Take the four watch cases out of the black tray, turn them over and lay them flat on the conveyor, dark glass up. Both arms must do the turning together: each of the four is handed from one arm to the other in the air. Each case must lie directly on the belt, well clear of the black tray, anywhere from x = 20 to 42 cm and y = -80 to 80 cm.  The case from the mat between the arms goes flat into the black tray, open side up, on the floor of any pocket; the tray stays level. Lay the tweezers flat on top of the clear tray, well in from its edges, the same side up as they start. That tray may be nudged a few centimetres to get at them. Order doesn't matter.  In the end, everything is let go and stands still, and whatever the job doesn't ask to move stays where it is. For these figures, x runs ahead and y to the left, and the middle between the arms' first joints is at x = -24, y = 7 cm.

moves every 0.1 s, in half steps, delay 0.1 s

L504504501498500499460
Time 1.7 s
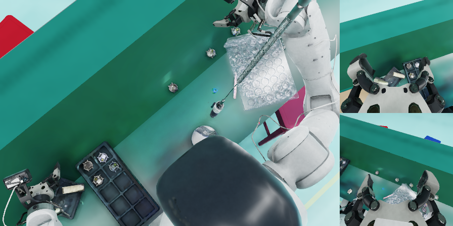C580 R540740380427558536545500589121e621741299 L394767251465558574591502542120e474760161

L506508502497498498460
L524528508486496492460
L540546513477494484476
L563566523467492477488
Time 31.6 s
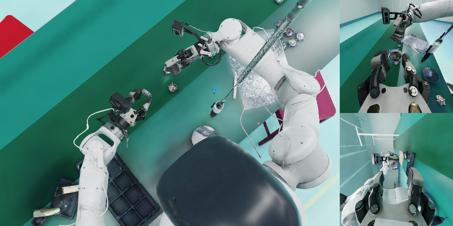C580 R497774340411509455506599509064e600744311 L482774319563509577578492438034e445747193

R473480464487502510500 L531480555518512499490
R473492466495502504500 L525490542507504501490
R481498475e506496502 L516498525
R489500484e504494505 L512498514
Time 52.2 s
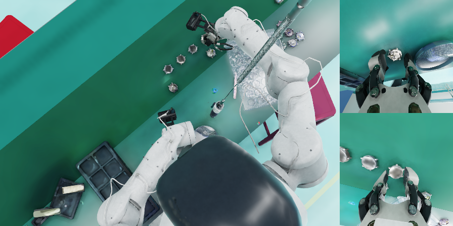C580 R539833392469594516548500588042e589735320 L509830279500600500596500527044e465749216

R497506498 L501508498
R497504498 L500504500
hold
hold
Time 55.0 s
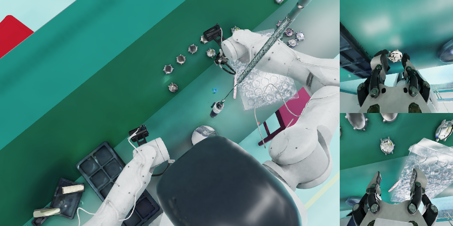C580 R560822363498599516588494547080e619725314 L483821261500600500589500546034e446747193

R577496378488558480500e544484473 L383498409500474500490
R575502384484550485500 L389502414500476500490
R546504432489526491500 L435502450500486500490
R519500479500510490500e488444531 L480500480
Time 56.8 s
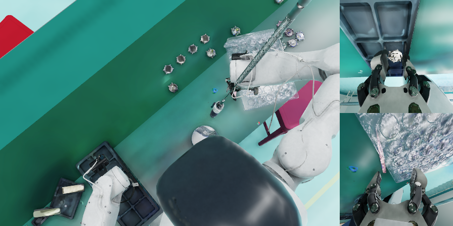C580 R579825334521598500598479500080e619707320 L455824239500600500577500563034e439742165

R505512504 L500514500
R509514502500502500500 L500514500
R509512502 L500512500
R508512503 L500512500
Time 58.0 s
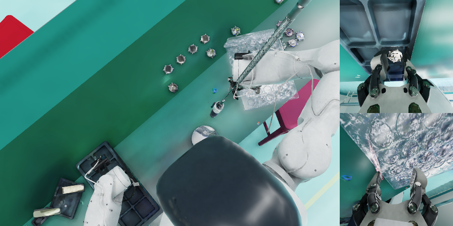C580 R582830336521598500598479498080e616707321 L455830239500600500577500563034e442744166

R514496501 Le511510496
R517496501
R517498501e503488500
R517498501e502488501
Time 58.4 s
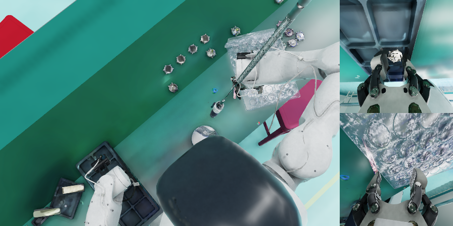C580 R585830336520598500598480498080e618706320 L455831240500600500577500564034e443745165

R519496502
R516496502
R512498501
R509500502
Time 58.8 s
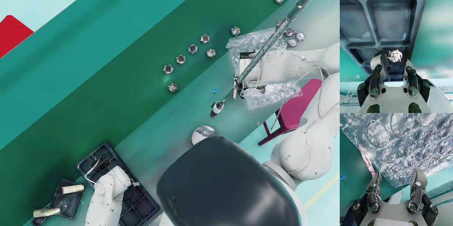C580 R587829336521598500598479498080e619704320 L455831239500600500577500564034e443745165

R507500501
R506500499
R504500501
R504500501
R504500501
R504500501
R504500501
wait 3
R500500500 L500500500500498500514
R497498500 L500500500500498500508
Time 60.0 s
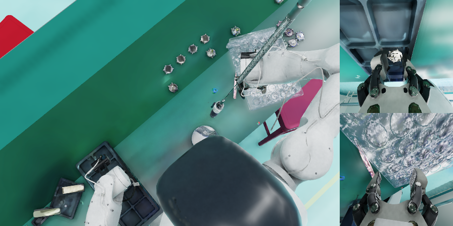C580 R588829336521598500598479498080e620704319 L455831239500600500577500564035e443745165

R487492500499502502460 L500500500500500500506
R477488500500502503460
R464490497500500510460
R454492494501500516476
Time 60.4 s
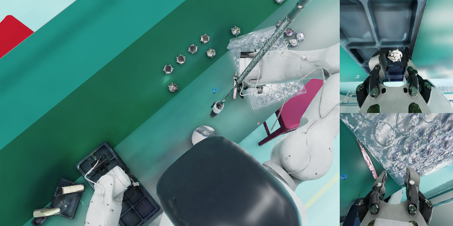C580 R586828336520598500598480497043e620704319 L455831239500600500577500564042e443745165

R446494494500500520488 L500492500
R442494493500498523500 L500484500
R446496491500500523500 L499470502
R448498492500500520500 L499460502
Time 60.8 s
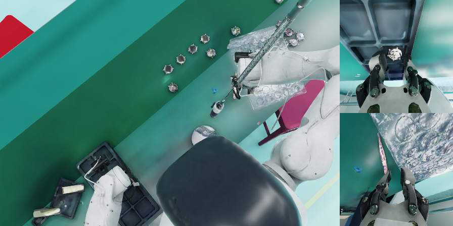C580 R577827335507600500600493497026e621704319 L456829239500600500577500564042e442744165

R458500495500500513500 L498438503
R465502496501498506500 L497420500
R475502496 L496408505
R482500497 L496406505
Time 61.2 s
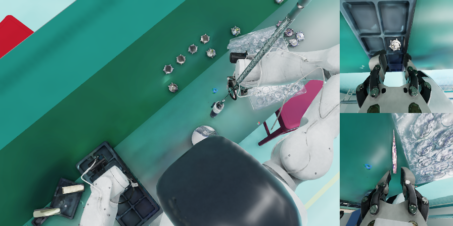C580 R571827334501600501600499497026e620704319 L456816239500600499577500564042e438740164

R491498498 L496428505
R491498498 L496452505
R491498498e492492507 L499478502
R491498498e492492507 L497492500
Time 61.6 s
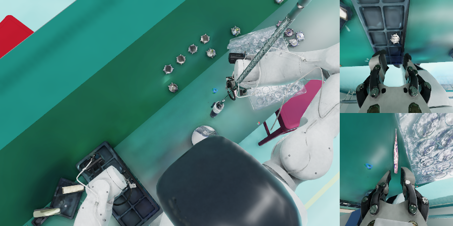C580 R570828334501600501600499497026e619704320 L456803239500600500577500563042e433734164

R493498502
R494498501
hold
hold
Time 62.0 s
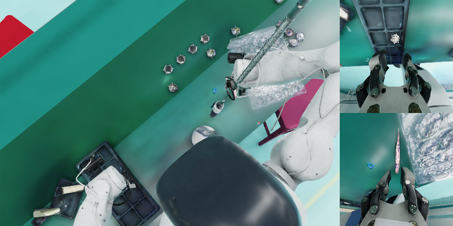C580 R569827334500600501600500497026e619703320 L455803239500600500577500563042e433734164

hold
hold
hold
hold
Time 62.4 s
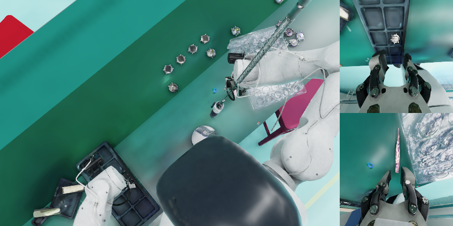C580 R569827334500600500600500497026e618703320 L455803239500600500577500563042e433734164

R502506501500502500500
R502510501500504500500
R506514502500504500500
R504514501500504500500
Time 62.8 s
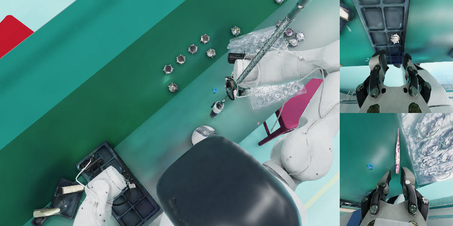C580 R569828334500600501600500496026e618703321 L455803239500600500577500564042e433734164

R504514501
R503514500
R503514500
R503512500
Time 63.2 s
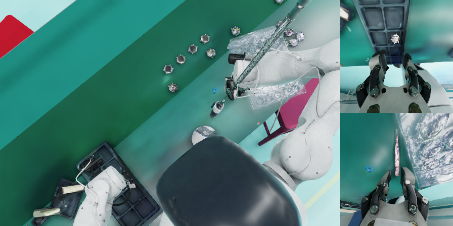C580 R570831334500600501600500494026e616704322 L455803239500600500577500564042e433734164

R503510500
R502510501
R502508501
R502506501
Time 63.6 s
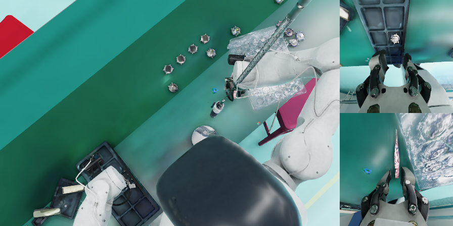C580 R570833334500600501600500494026e615705322 L455803239500600500577500564042e433734164

R503506500
R503506500
R503504500
R500500500
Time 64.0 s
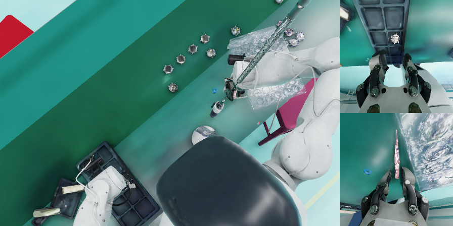C580 R570833334500600500600500494025e614705323 L455803239500600500577500564042e433734164

hold
R500498500
hold
hold
hold
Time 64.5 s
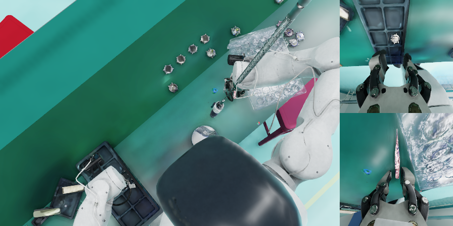C580 R569833334500600500600500494024e614705323 L455803239500600500577500564042e433734164

hold
R502500501500500500476
R500500500500500500476
R500500500500500500487
R500500500500500500492
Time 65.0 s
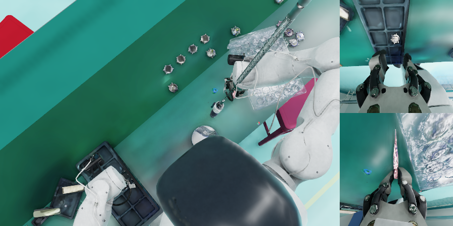C580 R569833334500600501600500494009e614705322 L455803239500600500577500564042e433734164

R500500500500500500492
R500500500500500500492
hold
R498500499
R492494497
R486488495
R485470496
R490456500
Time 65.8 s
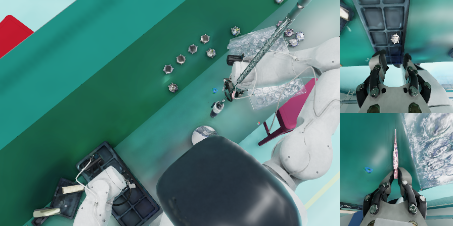C580 R568831333500600500600500495009e615705322 L455803239500600500577500564042e433734164

R513460513
R534470524
R563486536
R575494543
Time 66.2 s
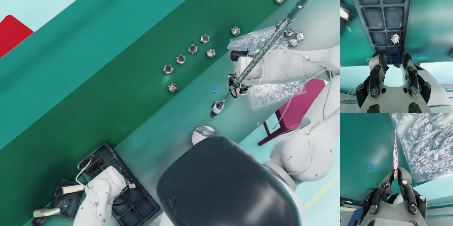C580 R573825336500600500600500495009e622702318 L455803239500600500577500564042e433734164

R584498548
R584500545
R584500545
R584500545
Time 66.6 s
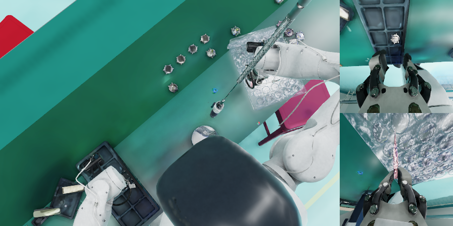C580 R589824345499600500600501495009e630702312 L455803239500600500577500564042e433734164

R573504539
R563506533
R538510519
R522514507
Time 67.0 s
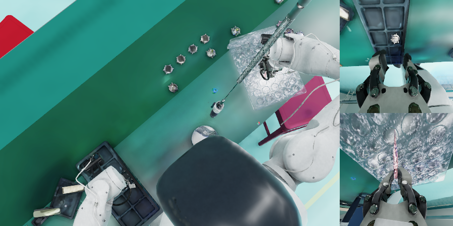C580 R601825352499600501600501495009e632703309 L455803239500600500577500564042e433734164

R506510499
R504504498
hold
hold
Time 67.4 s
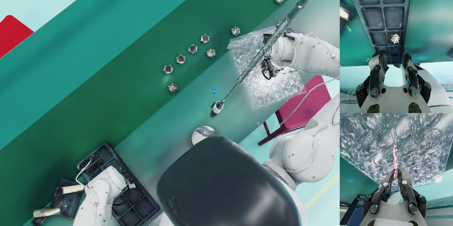C580 R603826353500600501600500494009e631702310 L455803239500600500577500564042e433734164

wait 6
R500504500
R500508500
R501508498
R503508500
R502508501
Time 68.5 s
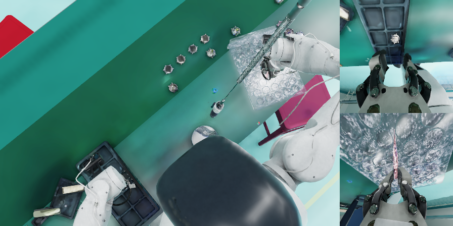C580 R603828353500600501600500494009e630702311 L455803239500600500577500564042e433734164

R502506501
R501504498
R500504500
R500504500
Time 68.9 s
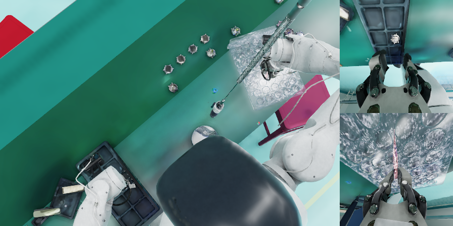C580 R603829353500600501600500494009e629703312 L455803239500600500577500564042e433734164

R500500500
hold
R500498500
R500496500
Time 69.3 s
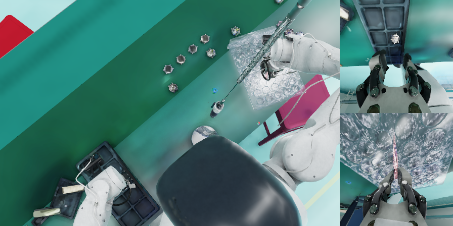C580 R603829353500600501600500494009e629703312 L455803239500600500577500564042e433734164

hold
hold
hold
hold
R497498500500502500520
